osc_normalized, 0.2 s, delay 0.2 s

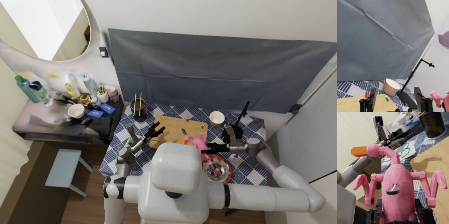R 290 -160 197, 3 95 -30, 79 -21 -57, 61. L 417 97 203, 67 -71 21, -69 -50 52, 70. Camera -181 10 1243, 56 4 -83, 7 -100 0

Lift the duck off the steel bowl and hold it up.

[0.035, 0.171, 0.140, 0.252, 0.053, -0.110, 0.42, -0.182, -0.187, 0.077, -0.246, 0.058, -0.229, -1.00]
